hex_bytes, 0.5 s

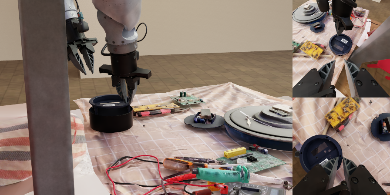R -50 347 1120, 8 98 19, 91 0 -41, 10. L -172 293 1222, 41 82 -40, -69 0 -72, 24. Camera 431, 0 29 96, 100 0 0

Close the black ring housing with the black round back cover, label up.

7D18028E8800800800FFF800800800800800800B59
